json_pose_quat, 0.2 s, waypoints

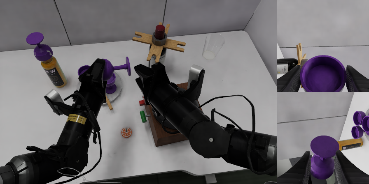R 304 -37 288, 86 45 -23, -24 -5 -97, 29. L 333 61 274, 94 -34 -1, -1 -4 100, 55. Camera 17 1 694, 51 -5 -86, -10 -99 0
{"right": {"position": [0.304, -0.037, 0.288], "rotation": [0.539, -0.657, 0.430, -0.305], "gripper": 0.029}, "left": {"position": [0.333, 0.061, 0.274], "rotation": [0.568, 0.588, 0.397, 0.418], "gripper": 0.055}}

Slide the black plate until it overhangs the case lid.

{"right": {"position": [0.303, -0.053, 0.256], "rotation": [0.496, -0.735, 0.368, -0.281], "gripper": 0.000}, "left": {"position": [0.338, 0.072, 0.256], "rotation": [0.519, 0.642, 0.331, 0.457], "gripper": 0.045}}
